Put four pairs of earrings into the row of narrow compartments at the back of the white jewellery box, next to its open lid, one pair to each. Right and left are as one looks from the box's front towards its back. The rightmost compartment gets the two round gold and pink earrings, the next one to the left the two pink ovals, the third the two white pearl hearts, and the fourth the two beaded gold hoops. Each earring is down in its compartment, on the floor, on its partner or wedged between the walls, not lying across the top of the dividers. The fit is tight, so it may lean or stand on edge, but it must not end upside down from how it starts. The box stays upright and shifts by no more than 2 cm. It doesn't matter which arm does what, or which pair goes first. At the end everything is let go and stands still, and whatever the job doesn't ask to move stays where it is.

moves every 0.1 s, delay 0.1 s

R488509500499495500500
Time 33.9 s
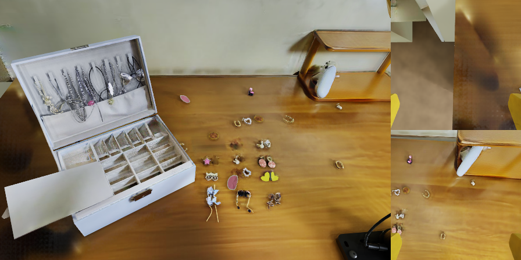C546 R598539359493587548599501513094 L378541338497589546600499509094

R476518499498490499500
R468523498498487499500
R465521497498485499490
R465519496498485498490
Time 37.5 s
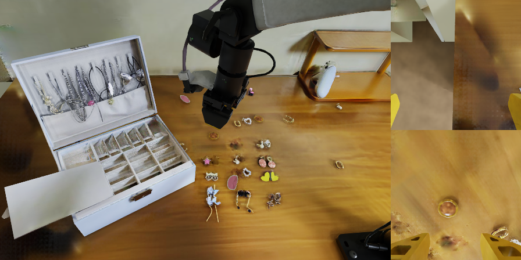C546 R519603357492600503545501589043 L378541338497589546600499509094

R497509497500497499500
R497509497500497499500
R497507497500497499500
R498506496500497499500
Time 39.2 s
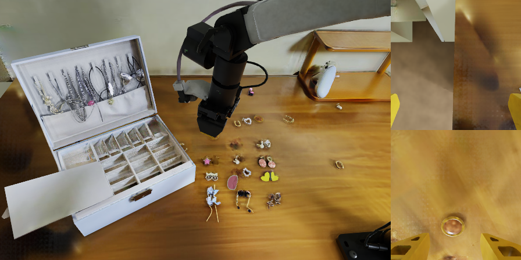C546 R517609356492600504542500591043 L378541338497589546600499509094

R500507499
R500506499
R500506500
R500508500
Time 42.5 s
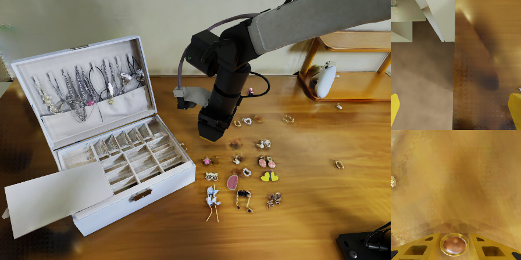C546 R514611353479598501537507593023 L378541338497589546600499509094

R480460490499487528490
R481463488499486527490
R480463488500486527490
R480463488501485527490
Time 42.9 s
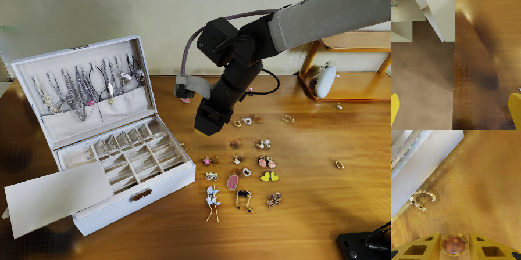C546 R508604351456590498524514596023 L378541338497589546600499509094

R480463488501485527490
R481464488502484526490
R481464487502483526490
R481464487503483526490
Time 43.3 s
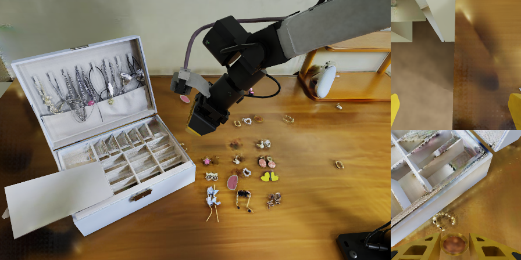C546 R501600348438578492507515599023 L378541338497589546600499509094

R480464486504482525490
R481464485504482525490
R479466484504481524490
R478470483504481523490
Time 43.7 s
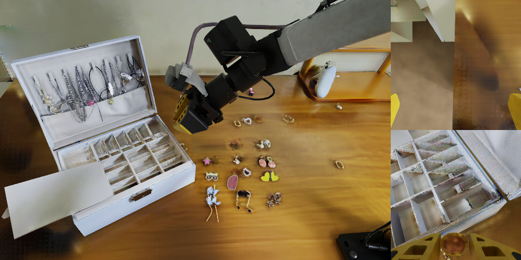C546 R494595346423563485488509599023 L378541338497589546600499509094

R478478485502483518490
R479488484500485512490
R482490487499488508490
R485486497501492508490
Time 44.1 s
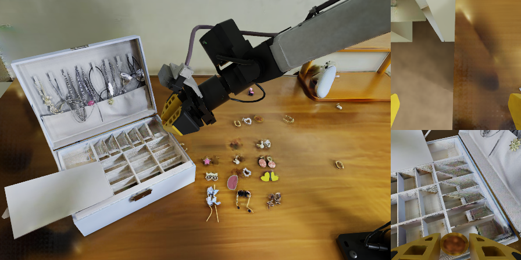C546 R489593342418553476474504597023 L378541338497589546600499509094

R489484504501495508490
R491486505501497507490
R494489505500497506490
R495490504501497506490
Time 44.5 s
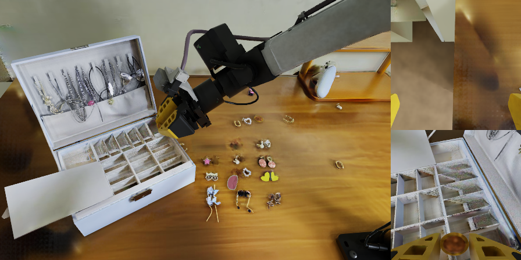C546 R487594342418551473471503596023 L378541338497589546600499509094

R496491504500498505490
R497493505500498505490
R498492504500498504490
R498491503500498504490
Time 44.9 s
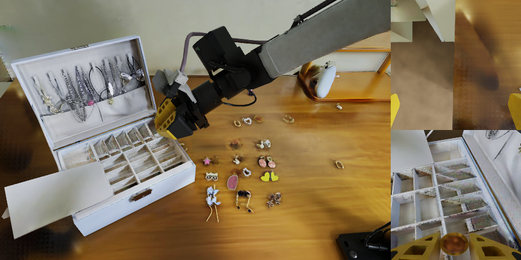C546 R486596342418550473471502596023 L378541338497589546600499509094

R498489503500498504490
R498488503500498504490
R499488503500498504490
R499488503500498504490
R498489502500498504490
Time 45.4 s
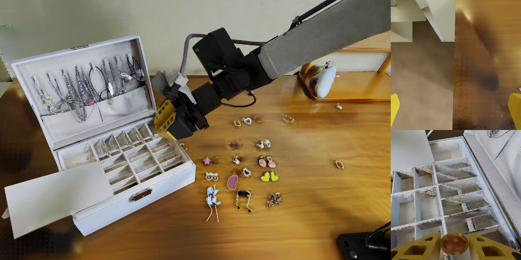C546 R486596342418549473470502595023 L378541338497589546600499509094

R497490502500499503490
R498492503
R500495503
R501497502
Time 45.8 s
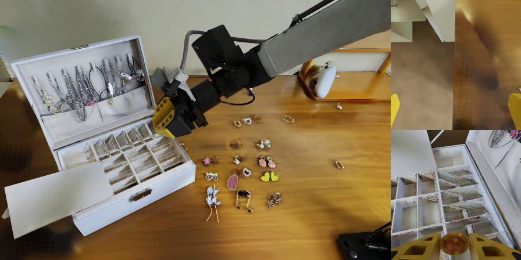C546 R485594342417547471468501595023 L378541338497589546600499509094

R501499502
hold
hold
R500502505
R501504508
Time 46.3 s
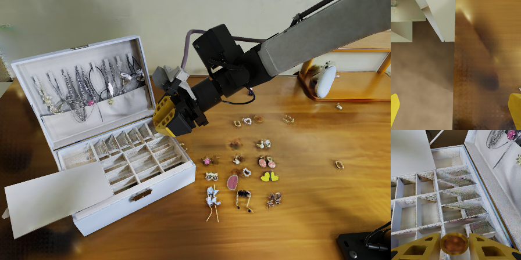C546 R485594342416547471468501595023 L378541338497589546600499509094

R501506508
R501512504
R501516500
R500515499
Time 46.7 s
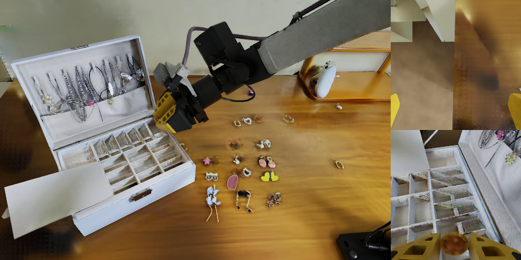C546 R485594345416547472469501595023 L378541338497589546600499509094

R500515499
R500515499
R501515498
R502514497
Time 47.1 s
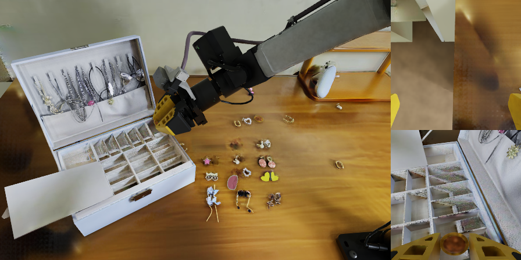C546 R485596345416546472469500595023 L378541338497589546600499509094

R503512497
R503511496
R503511496
R503511496
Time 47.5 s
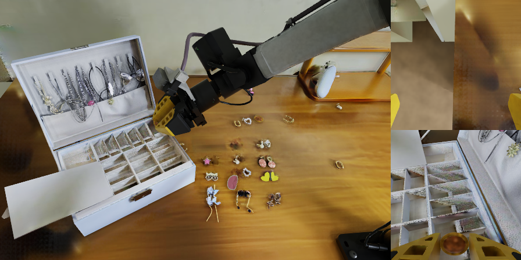C546 R485596346416546472469500595023 L378541338497589546600499509094

R503509496
R502506497
R501502499
hold
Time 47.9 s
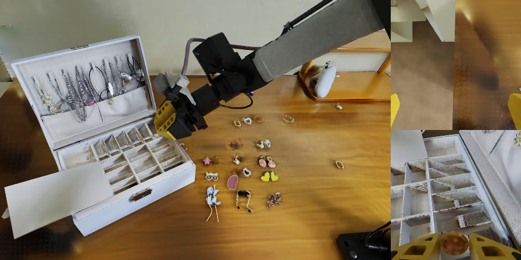C546 R485599345416547472468501595023 L378541338497589546600499509094

hold
R500500499500500500514
R500500499500500500507
R500500500500500500505
hold
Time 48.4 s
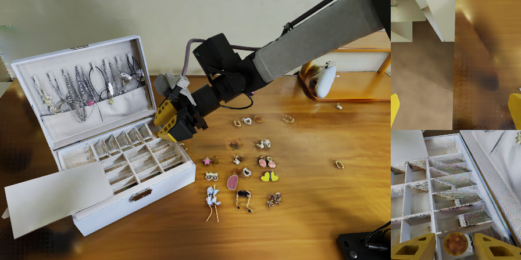C546 R485599345417547471468501595031 L378541338497589546600499509094

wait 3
R500492500
R500484500
R504479502500501500500
R506473505501503500500
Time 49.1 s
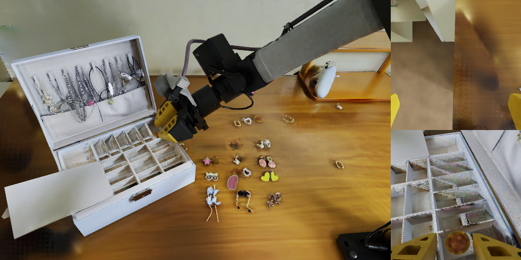C546 R486599344417548471468503595030 L378541338497589546600499509094

R518470513504507496500
R529470519506511492500
R523472520508510494500
R526479521510511491505
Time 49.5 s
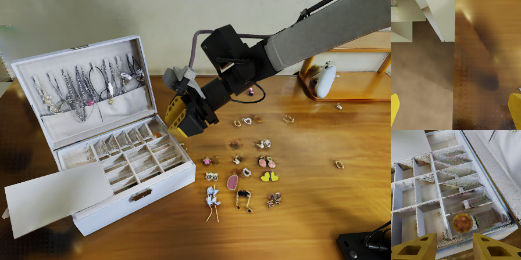C546 R492595346419553474474508596030 L378541338497589546600499509094

R533489519509512485505
R539491523510513481506
R540489527512512480500
R538489529513510479500
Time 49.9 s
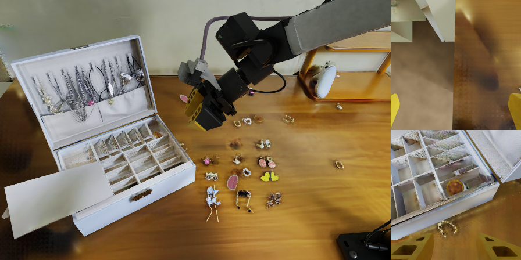C546 R504596349428567482486511598037 L378541338497589546600499509094

R535486532514509479500
R535485533515507479505
R536485533515506478505
R538488532513504477500
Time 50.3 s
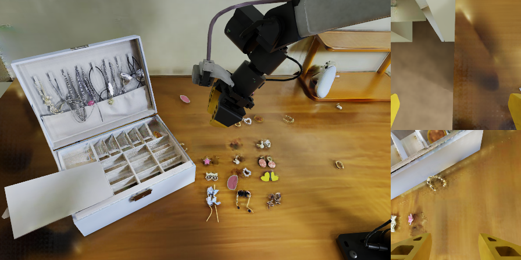C546 R516597354447584488496511599041 L378541338497589546600499509094

R540491532512503476500
R542497532510503475500
R544504532508502474500
R534504526507501480500
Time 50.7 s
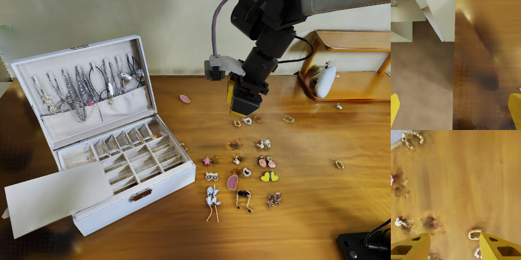C546 R528596360468595494501506600042 L378541338497589546600499509094

R533505525507502484500
R532504522506503487500
R532504521505504488500
R529503519504503489500
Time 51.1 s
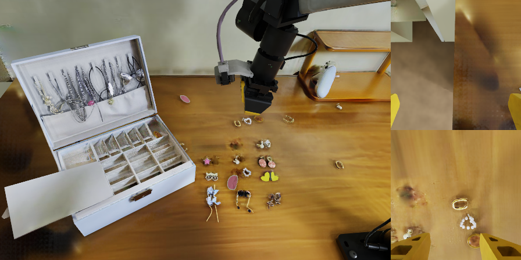C546 R538600365483598497504504600042 L378541338497589546600499509094

R523504515503502491500
R518504513503502494500
R514503511503502496500
R512503508503502497500
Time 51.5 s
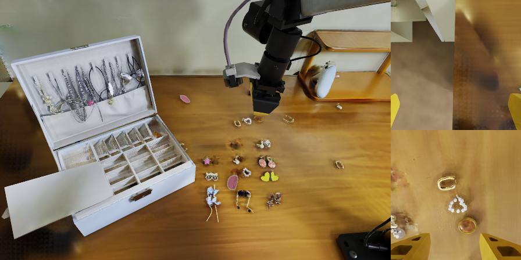C546 R544602368489599498507503600042 L378541338497589546600499509094

R510506506503501497500
R509508503502501496500
R509508503501500496500
R508509503501500496500
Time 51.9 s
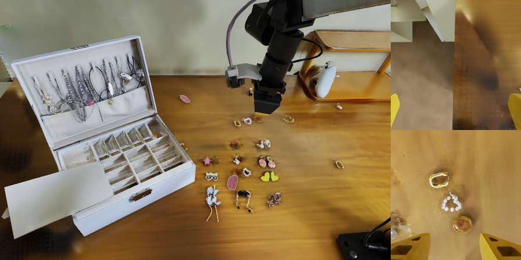C546 R545604369488599499509502600042 L378541338497589546600499509094

R508508503501500496500
R508506502501501496500
R507503502501501497500
R507502502501501497500
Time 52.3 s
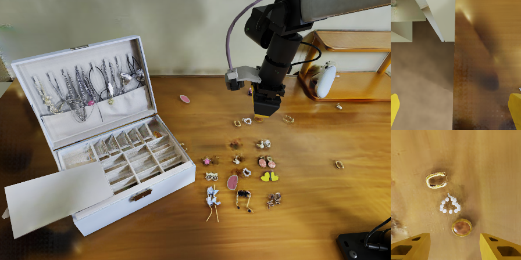C546 R545606370489599499508502600042 L378541338497589546600499509094

R507501502501501497500
R507501502501500497500
R506501502501500497500
R504501501
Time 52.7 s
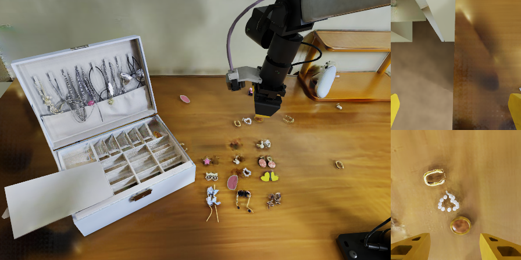C546 R546606370490599499509501600042 L378541338497589546600499509094

R502500500
hold
hold
hold
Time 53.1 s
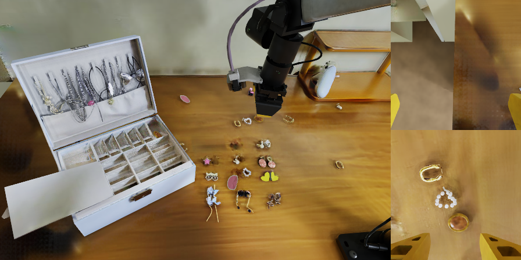C546 R547606370492600500509501600042 L378541338497589546600499509094

hold
R501506501
R502512502
R502516502
R502515502
R501512501
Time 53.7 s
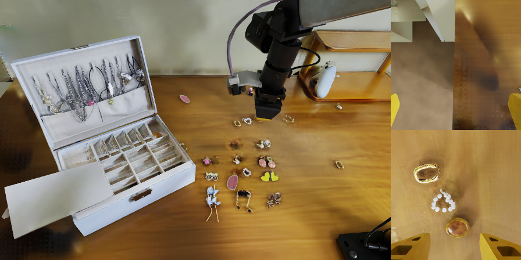C546 R547609371492600500509501600042 L378541338497589546600499509094

R500507502
R500507501
R500508502
R500509501
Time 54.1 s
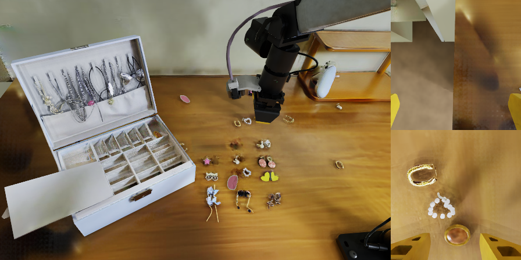C546 R547612371492600500508501600042 L378541338497589546600499509094

R501510501
R500507501
R500504501
R500502501
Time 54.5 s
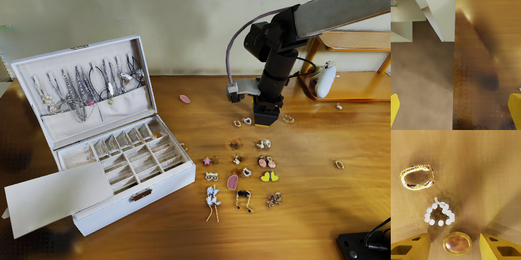C546 R548614371492600500508501600042 L378541338497589546600499509094

R500502501
R500502502
R500502502
R500502502
R500502501
R500502501
R500502501500501501460
R500502501500501501460
R500502500500501500478
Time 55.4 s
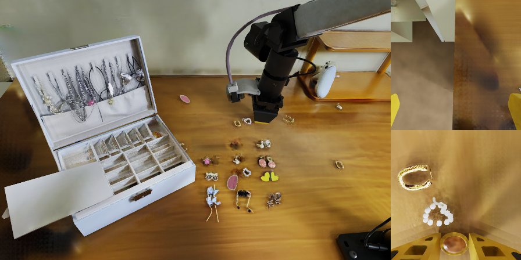C546 R548614371492600500508500600023 L378541338497589546600499509094

R500502500500501500478
R500502500500501500478
R500502500
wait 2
R500502500
hold
R500502500
R500502500
R500502500
R496490499500501503490
R493478498501502505490
R481466494503503511490
R469455493506503518490
R458449490508504524490
R450450488508503527490
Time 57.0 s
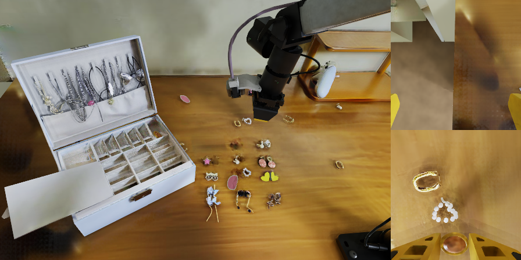C546 R545610370484599503511499599023 L378541338497589546600499509094

R447458482505501528490
R448463479502500528490
R449466478500499528490
R449466478499498529490
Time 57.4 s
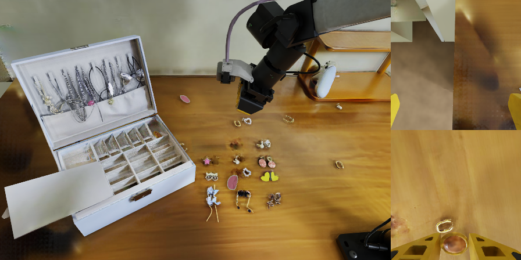C546 R531602368460591512513493599023 L378541338497589546600499509094

R449466477499496529490
R450467475497495529490
R449468474496492528490
R449468473495491527490
